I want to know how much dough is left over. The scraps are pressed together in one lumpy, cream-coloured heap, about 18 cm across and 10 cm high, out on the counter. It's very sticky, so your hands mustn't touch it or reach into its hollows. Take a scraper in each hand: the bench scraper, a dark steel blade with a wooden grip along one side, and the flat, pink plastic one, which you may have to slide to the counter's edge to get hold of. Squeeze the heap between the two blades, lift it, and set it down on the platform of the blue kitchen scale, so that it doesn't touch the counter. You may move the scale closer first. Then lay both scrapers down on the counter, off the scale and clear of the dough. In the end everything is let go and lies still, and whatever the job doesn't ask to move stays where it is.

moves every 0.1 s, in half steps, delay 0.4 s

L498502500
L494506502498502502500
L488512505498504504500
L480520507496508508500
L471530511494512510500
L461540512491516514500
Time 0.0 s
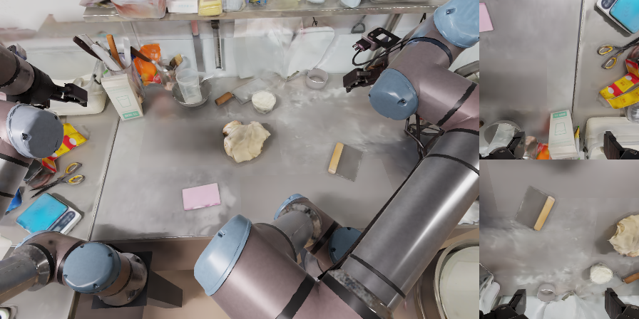C558 R583624382499587548400501497088 L387629373495589545400498494087

L449548513489520515500
L439558515487524519500
L429566514485528519500
L419576512483530521500
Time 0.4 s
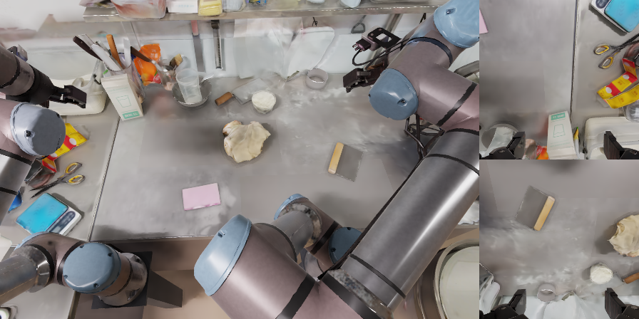C558 R583624382499587548400501497088 L384632374494590543400494498087

L412582508481532521500
L402590501479536521500
L394596495477538521500
L388604488475540519500
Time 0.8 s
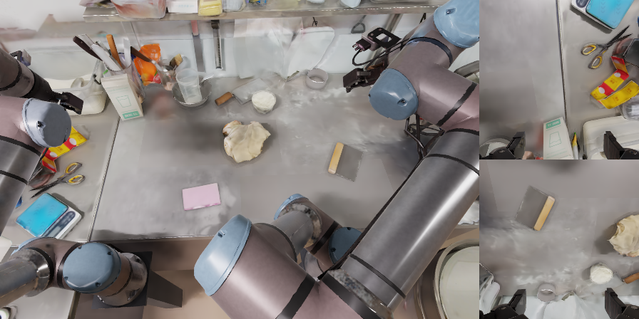C558 R583624382499587548400501497088 L377639376491592539401487509087

L383608480473542519500
L377614470473544517500
L376616460473546515500
L374620450471548513500
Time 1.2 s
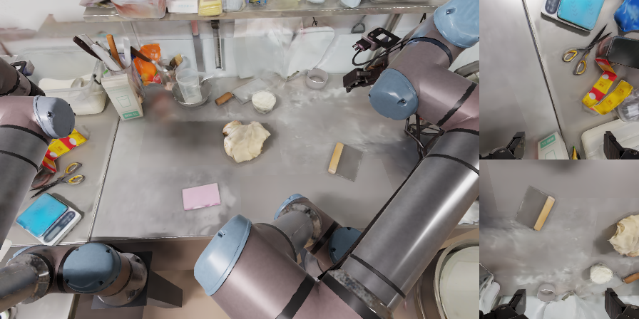C558 R583624382499587548400501497088 L365649376488594532405479525087

L375622440472548509500
L375624430472548507500
L380624420474548505500
L384622412476548503500
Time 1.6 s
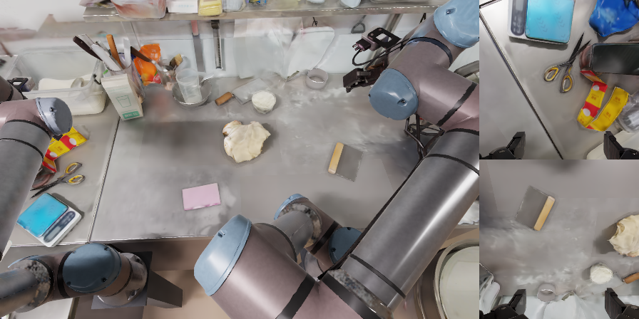C558 R583624382499587548400501497088 L350663372486596524413477544087

L391620404476548499500
L399618399478548497500
L407616393480548495500
L415612390482546493500
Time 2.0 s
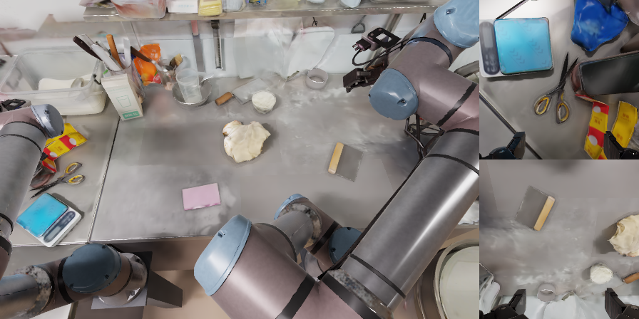C558 R583624382499587548400501497088 L335678364487598515425481563087

L425606390484544493500
L435600391486540493500
L445592395486538491500
L453586400488536491500
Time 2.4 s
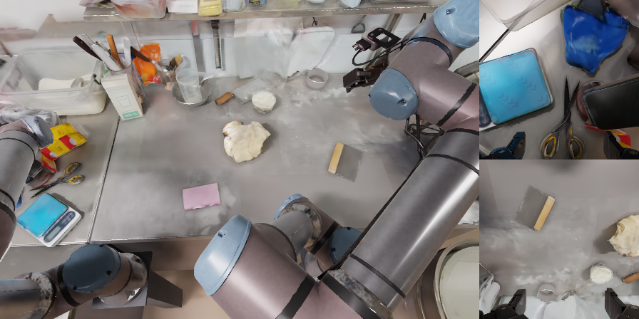C558 R583624382499587548400501497088 L323691352491599508439488578087

L461578406490532492500
L468568414492528492500
L476560425494524492500
L481550435496520494500
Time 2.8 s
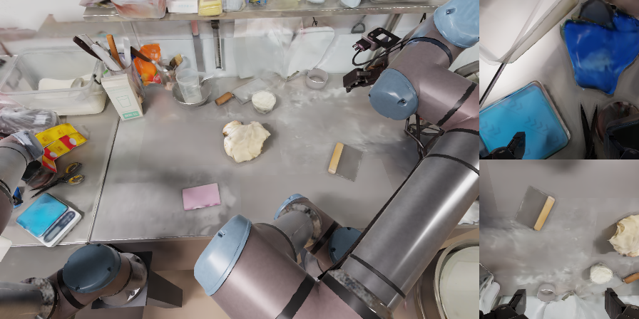C558 R583624382499587548400501497088 L316703339495600503453495588087

L487540449496516496500
L490528463498512496500
L493518478498508498500
L497510486
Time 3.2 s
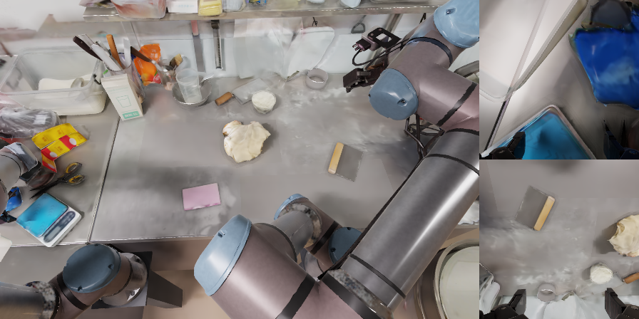C558 R583624382499587548400501497088 L312711329498600501463499593087

L498506492
L500504496
hold
hold
